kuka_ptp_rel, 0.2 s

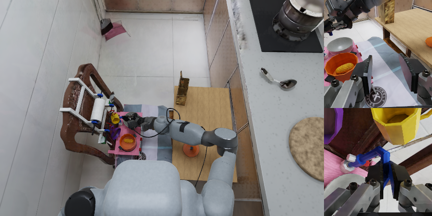R joints -5 70 -68 78 8 1 -4, 487 228 215, 32 83 -45, 71 11 70, 12. L joints 138 -57 -18 -127 1 -24 -12, 181 121 279, 87 -35 -34, -38 -93 0, 35. Camera 28 -34 1420, 41 2 -91, 5 -100 1

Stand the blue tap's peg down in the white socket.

R: PTP_REL {A1 0.06, A2 0.31, A3 -0.20, A4 -0.03, A5 -0.08, A6 -0.67, A7 -0.13}
R: GRIP(0.0)
L: GRIP(34.6)
